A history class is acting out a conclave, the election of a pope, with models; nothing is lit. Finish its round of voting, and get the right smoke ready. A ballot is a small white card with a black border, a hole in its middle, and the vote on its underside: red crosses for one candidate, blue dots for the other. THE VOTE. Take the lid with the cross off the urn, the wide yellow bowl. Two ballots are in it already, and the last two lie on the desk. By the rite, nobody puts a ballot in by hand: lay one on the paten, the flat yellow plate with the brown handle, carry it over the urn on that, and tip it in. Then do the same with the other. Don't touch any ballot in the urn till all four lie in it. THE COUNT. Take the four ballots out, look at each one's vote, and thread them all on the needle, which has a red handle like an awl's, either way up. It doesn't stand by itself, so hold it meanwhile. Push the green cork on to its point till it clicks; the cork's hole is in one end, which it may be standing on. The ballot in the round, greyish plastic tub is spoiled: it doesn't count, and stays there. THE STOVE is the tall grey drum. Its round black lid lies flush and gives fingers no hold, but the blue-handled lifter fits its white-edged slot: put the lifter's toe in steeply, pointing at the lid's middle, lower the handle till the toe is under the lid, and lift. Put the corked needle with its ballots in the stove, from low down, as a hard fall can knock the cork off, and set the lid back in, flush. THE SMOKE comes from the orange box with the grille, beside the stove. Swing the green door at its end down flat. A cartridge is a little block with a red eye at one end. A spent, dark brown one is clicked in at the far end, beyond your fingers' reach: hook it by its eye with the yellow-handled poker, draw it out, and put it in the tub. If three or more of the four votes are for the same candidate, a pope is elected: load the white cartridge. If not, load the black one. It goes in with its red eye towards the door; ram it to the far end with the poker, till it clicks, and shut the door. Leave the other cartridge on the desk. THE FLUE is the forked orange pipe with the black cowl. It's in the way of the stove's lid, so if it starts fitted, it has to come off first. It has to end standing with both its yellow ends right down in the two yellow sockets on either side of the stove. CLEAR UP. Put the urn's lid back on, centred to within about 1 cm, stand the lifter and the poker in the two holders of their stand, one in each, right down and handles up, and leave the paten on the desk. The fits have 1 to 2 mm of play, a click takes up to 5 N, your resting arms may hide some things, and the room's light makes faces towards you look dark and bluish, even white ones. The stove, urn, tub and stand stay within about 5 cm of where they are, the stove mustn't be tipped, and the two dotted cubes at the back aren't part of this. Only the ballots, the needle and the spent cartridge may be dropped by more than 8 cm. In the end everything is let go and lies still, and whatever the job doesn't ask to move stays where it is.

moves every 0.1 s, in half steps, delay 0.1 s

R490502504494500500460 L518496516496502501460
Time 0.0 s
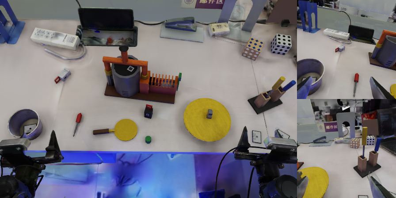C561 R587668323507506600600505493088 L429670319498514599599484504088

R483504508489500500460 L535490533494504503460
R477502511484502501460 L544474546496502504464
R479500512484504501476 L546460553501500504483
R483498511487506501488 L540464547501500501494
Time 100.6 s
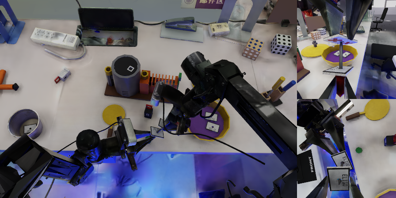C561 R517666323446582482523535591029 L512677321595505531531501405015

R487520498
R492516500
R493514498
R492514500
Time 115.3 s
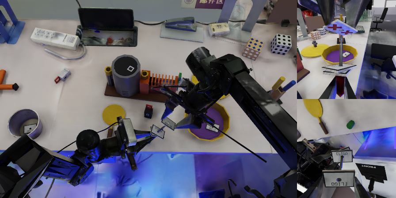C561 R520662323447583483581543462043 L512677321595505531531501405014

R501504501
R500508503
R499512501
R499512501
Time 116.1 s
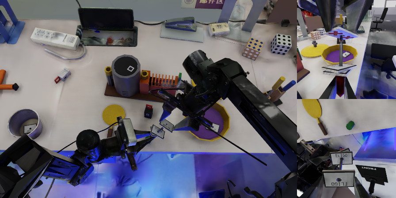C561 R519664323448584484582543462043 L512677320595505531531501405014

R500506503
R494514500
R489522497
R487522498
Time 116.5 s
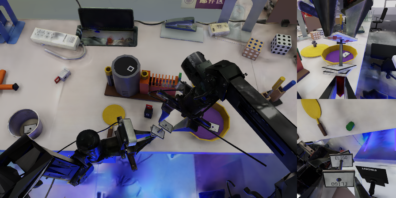C561 R518666322448584483582543462043 L512677320595505531531501405014

R490518501
R492516500
R490516498
R490516498
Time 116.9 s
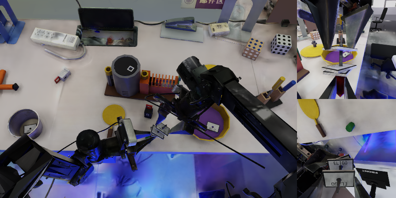C561 R516669322448584484582543462043 L512677320595505531531501405014

R490516498
R490516498
R493510498
R496506499
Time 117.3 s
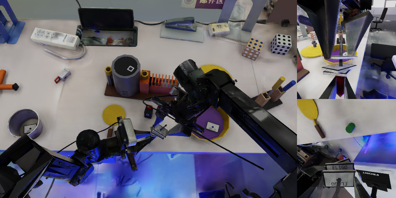C561 R515671322449584484582543462043 L512677320595505531531501405014

R497504500
hold
hold
hold
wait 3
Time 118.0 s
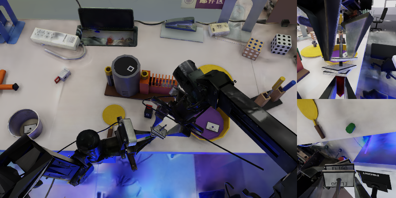C561 R515671322449584484582543462043 L512677320595505531531501405015

R499500499499500501514
R500500500499500501514
R500500500500500500510
R503502503
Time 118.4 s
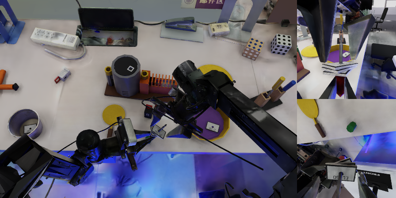C561 R514671321448584484582543462056 L512677321595505532532501405015

R503502503
R503502503
R503502503
R514482506
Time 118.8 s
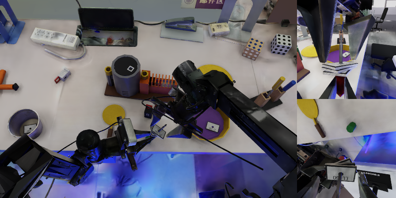C561 R514672322448584484582543462056 L512677321595505532532501405015

R525464509
R538454511
R544454508500498497500
R558478511503496489500
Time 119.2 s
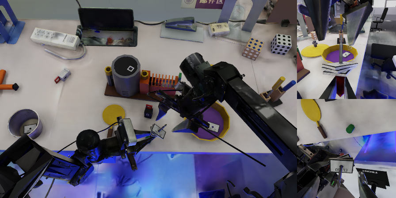C561 R520664325449585485582543461056 L512677321595505532532501405015

R569500517505496482500
R551510512503498483500
R549520514505498482500
R553530515506496480500
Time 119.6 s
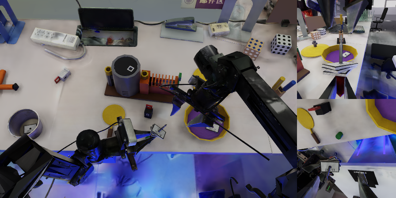C561 R529665327457589487586536463056 L512677321595505531531501405015

R556534518506496480500
R556538515506496477500
R558542517508496476500
R553538515506498477500
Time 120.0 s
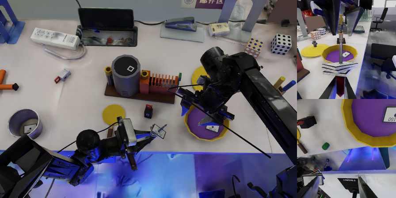C561 R540672331470595490590525465056 L512677320595505531531501405015

R553540518508498476500
R556546518509498475500
R552542517509498478500
R545536515507498482500
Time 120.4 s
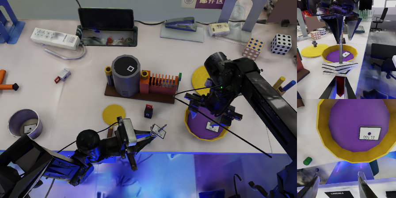C561 R550680333484599494593513466056 L512677320595505531531501405015

R539530515506496483500
R534526512505498485500
R531522509506498486500
R523518506503498489500
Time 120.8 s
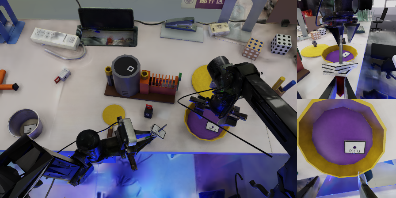C561 R556686335493600497594506467056 L512677320595505531531501405015

R520514506503498492500
R517512506503498492500
R517512503502498493500
R517510503502500493500
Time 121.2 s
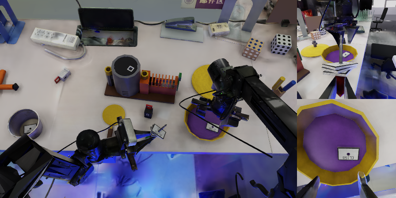C561 R559688336497600498595502468056 L512677320595505531531501405015

R516512502502500493500
R514512503502500493500
R511506503
R507502502
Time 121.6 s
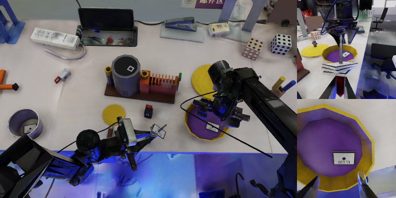C561 R560690337500600499595500468056 L512677320595505531531501405015

R506500500
hold
hold
hold
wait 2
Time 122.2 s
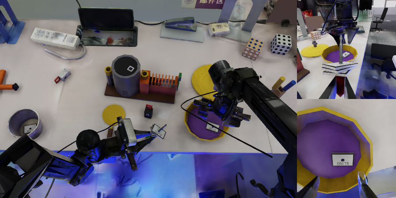C561 R561690337501600500595499468056 L512677320595505531531501405015

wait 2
R503520500
R504536501500500503500
R503534503
R498526507
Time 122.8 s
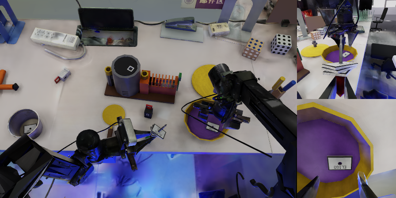C561 R562695336501600498595499468056 L512677320595505531531501405015

R494522506
R496522504
R497518503
R497512503
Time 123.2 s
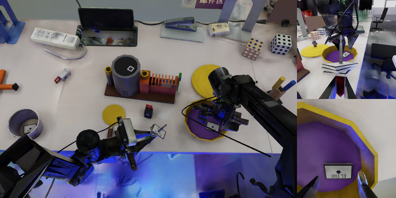C561 R562699337500600499595499468056 L512677320595505531531501405015

R496512501
R494512503
R496516501
R494512503
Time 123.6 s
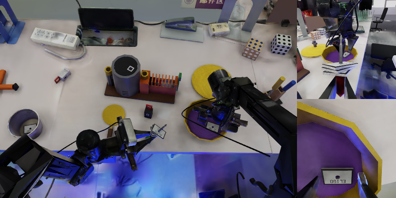C561 R562701337500600499595499468056 L512677320595505531531501405015

R496506501
R494504503
R494504503
R494504503
R494504503
R494504503
R497504503
R497504503
R497504503
R497504503
R497504503
R497504503
R497504503
R497504503500500503494
R497504503500500503494
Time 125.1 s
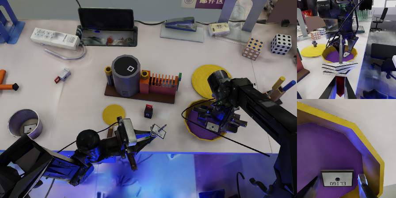C561 R562701337500600499595499468055 L512677320595505531531501405015

R497504503500500503487
R496504501499500501487
R497504500499500501487
R496502499499500501487
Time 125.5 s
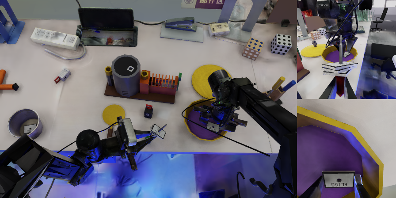C561 R563701337500600500595499468043 L512677320595505531531501405015

R496502499499500501494
R496504499499500501494
R496504499499500501494
R496502499499500501504
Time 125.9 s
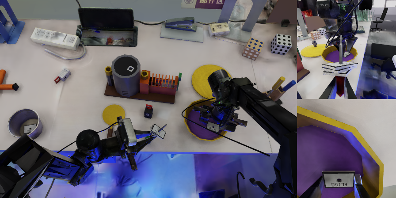C561 R563701337500600500595499468043 L512677320595505531531501405015

R496502499
R496504499
R496504499
R496502499
R496502499
R496504499
R496504499
R496502499
R496504499
R496504499
R496504499
R496478499
R496454499
R483438491496504507500
R473432484493508510500
R447428471485514520500
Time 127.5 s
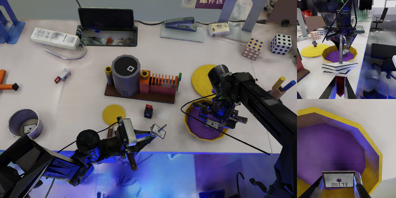C561 R559694338496600498594503467043 L512677320595505531531501405015

R427426465481520527500
R417422460480524531500
R417422460478524532500
R417422460478526532500
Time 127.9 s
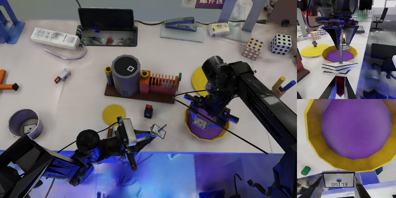C561 R544682333477597489588516455043 L512677320595505531531501405015

R416420462478526532500
R416420462478524532500
R417420463478524532500
R434432469481520527500
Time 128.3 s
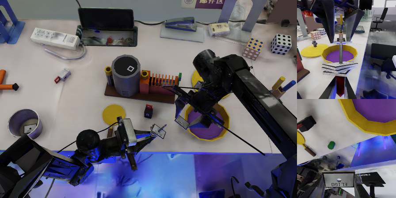C561 R528670328455588483576527440043 L512677320595505531531501405015

R448444475487518521500
R473464484491510511500
R490476490497506506500
R503486494
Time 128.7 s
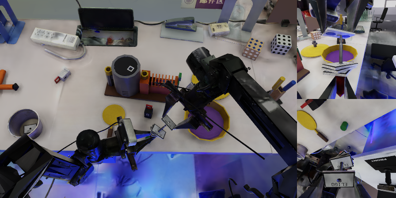C561 R521664325447582481569529434043 L512677320595505531531501405015

R503488494
R503488494
R503488494
R503490494
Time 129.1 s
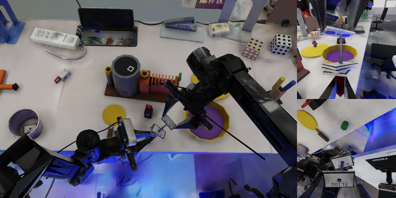C561 R521664325446582482568529433043 L512677320595505531531501405015

R503492497
R501496499
hold
hold
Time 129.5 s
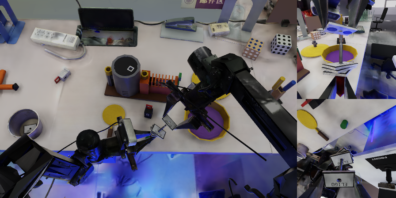C561 R521663325446582482568529433043 L512677320595505531531501405015

hold
R499500499
R497500497500500497500
R496500496
R494500494501500496500
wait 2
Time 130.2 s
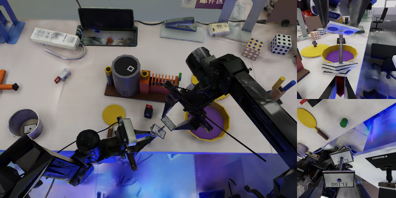C561 R520662323447583481568529433043 L512677320595505531531501405015

R500506503
R499508501
R497510500
R496512499
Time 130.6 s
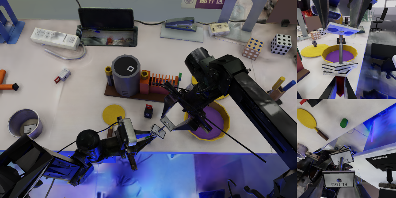C561 R520663323447583482568528433043 L512677320595505531531501405015

R494510500
R494510500
R499508501
R500506500
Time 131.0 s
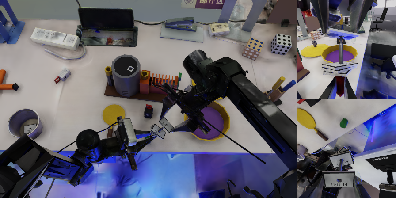C561 R519664323447583482568528433043 L512677320595505531531501405015

R493512498
R490518498
R489518497
R490516498
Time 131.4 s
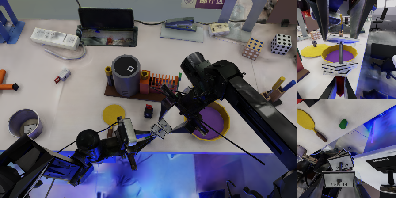C561 R518667323448583482568528433043 L512677320595505531531501405015

R490514498
R489514497
R489516497
R489516497
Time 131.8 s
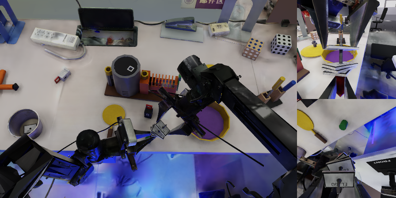C561 R516669322448584483568528433043 L512677320595505531531501405015

R492512497
R494506497
R496504499
hold
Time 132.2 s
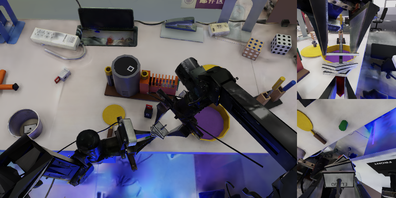C561 R516670322448584483568529433043 L512677320595505531531501405015

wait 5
R499500499500500500514 L489500500
R499500499500500500514 L476500501
R513482504500500500510 L463500502500500503490
R528464509 L458496499
